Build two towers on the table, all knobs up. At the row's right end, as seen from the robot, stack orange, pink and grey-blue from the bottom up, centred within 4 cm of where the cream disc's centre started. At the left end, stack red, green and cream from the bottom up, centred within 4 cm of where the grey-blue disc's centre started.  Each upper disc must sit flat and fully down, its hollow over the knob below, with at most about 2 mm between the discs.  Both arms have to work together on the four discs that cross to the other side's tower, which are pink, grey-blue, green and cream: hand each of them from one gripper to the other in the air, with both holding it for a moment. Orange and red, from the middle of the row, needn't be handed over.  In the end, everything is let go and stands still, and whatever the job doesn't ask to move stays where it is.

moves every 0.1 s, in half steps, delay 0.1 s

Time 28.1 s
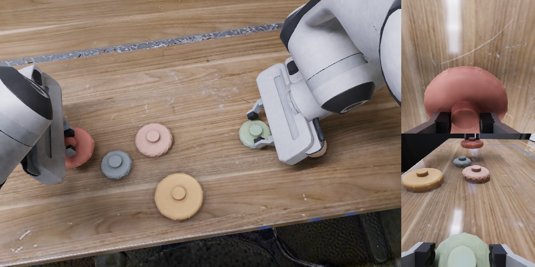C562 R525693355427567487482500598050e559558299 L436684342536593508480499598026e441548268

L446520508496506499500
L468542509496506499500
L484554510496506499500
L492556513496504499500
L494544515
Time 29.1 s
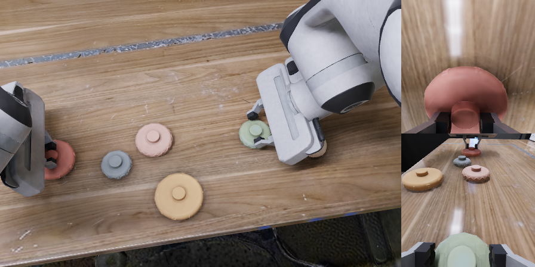C562 R525693355427567487482500598050e559558299 L427694341536593505482502598026e435554274

L498496516
L498496514
L499500510
L499502504
hold
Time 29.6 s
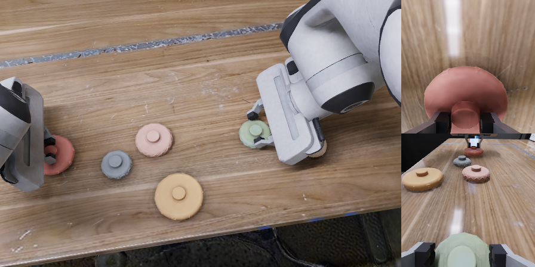C562 R525693355427567487482500598050e559558299 L427693343536593507482500598026e435554274

hold
hold
hold
hold
hold
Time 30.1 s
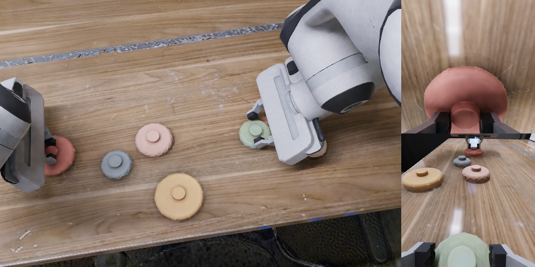C562 R525693355427567487482500598050e559558299 L427694343537593506482501598026e435555274

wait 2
R500502500500500500495 L500494498500502500521
R500504500500500500495 L502492498500502500521
R500504500500500500491 L502492498500500500515
R500504500500500500491 L501494496
R500502500500500500495 L503474496
